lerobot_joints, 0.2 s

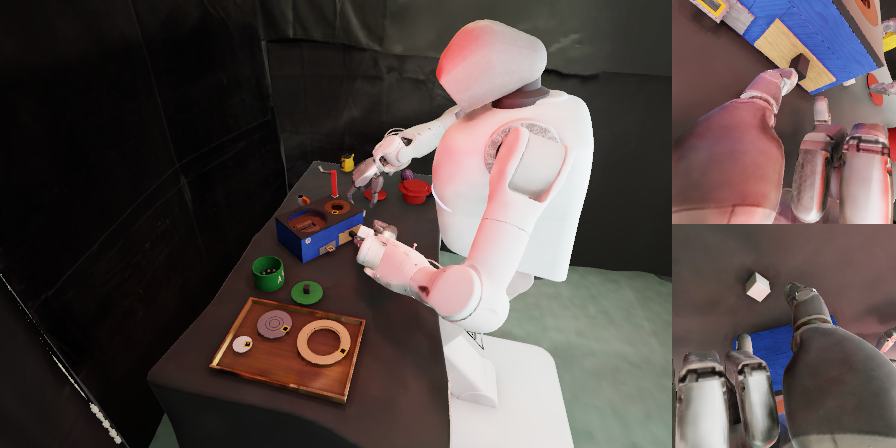R joints 48 -58 23 109 -112 26 -29, 417 -177 55, 0 0 -100, -100 -4 0, 59, tips -52 -62 200, -50 -133 201, -24 -78 95, -3 -79 90, 15 -86 80. L joints 24 -44 33 98 97 -37 -15, 372 17 55, 81 -56 -18, -57 -82 0, 27, tips -47 77 195, -46 113 195, -26 77 97, -6 78 92, 12 85 81. Camera 159 968 784, 24 -78 -58, -95 -30 0
{"right_j1.pos": 47.9, "right_j2.pos": -58.0, "right_j3.pos": 23.4, "right_j4.pos": 109.1, "right_j5.pos": -112.4, "right_j6.pos": 26.2, "right_j7.pos": -29.5, "right_grip.pos": 62, "right_thumb_x.pos": -52.0, "right_thumb_y.pos": -61.7, "right_thumb_z.pos": 200.2, "right_index_x.pos": -50.0, "right_index_y.pos": -132.6, "right_index_z.pos": 200.6, "right_middle_x.pos": -24.3, "right_middle_y.pos": -77.8, "right_middle_z.pos": 95.4, "right_ring_x.pos": -2.8, "right_ring_y.pos": -79.0, "right_ring_z.pos": 90.2, "right_little_x.pos": 14.7, "right_little_y.pos": -86.1, "right_little_z.pos": 80.1, "left_j1.pos": 24.1, "left_j2.pos": -43.7, "left_j3.pos": 33.4, "left_j4.pos": 98.3, "left_j5.pos": 97.0, "left_j6.pos": -37.4, "left_j7.pos": -15.3, "left_grip.pos": 29, "left_thumb_x.pos": -47.0, "left_thumb_y.pos": 76.5, "left_thumb_z.pos": 195.3, "left_index_x.pos": -45.8, "left_index_y.pos": 112.7, "left_index_z.pos": 195.0, "left_middle_x.pos": -26.4, "left_middle_y.pos": 77.3, "left_middle_z.pos": 97.4, "left_ring_x.pos": -5.5, "left_ring_y.pos": 78.4, "left_ring_z.pos": 91.8, "left_little_x.pos": 12.5, "left_little_y.pos": 85.1, "left_little_z.pos": 81.2}

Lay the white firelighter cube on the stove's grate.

{"right_j1.pos": 47.6, "right_j2.pos": -57.6, "right_j3.pos": 22.6, "right_j4.pos": 107.9, "right_j5.pos": -113.7, "right_j6.pos": 25.1, "right_j7.pos": -28.3, "right_grip.pos": 37, "right_thumb_x.pos": -46.7, "right_thumb_y.pos": -72.7, "right_thumb_z.pos": 198.6, "right_index_x.pos": -44.9, "right_index_y.pos": -118.7, "right_index_z.pos": 198.9, "right_middle_x.pos": -24.3, "right_middle_y.pos": -77.8, "right_middle_z.pos": 95.4, "right_ring_x.pos": -2.8, "right_ring_y.pos": -79.1, "right_ring_z.pos": 90.1, "right_little_x.pos": 14.7, "right_little_y.pos": -86.1, "right_little_z.pos": 80.1, "left_j1.pos": 24.1, "left_j2.pos": -43.7, "left_j3.pos": 33.4, "left_j4.pos": 98.3, "left_j5.pos": 97.0, "left_j6.pos": -37.4, "left_j7.pos": -15.3, "left_grip.pos": 32, "left_thumb_x.pos": -46.6, "left_thumb_y.pos": 77.3, "left_thumb_z.pos": 195.0, "left_index_x.pos": -45.8, "left_index_y.pos": 112.6, "left_index_z.pos": 195.0, "left_middle_x.pos": -26.4, "left_middle_y.pos": 77.3, "left_middle_z.pos": 97.4, "left_ring_x.pos": -5.6, "left_ring_y.pos": 78.5, "left_ring_z.pos": 91.7, "left_little_x.pos": 12.5, "left_little_y.pos": 85.1, "left_little_z.pos": 81.2}
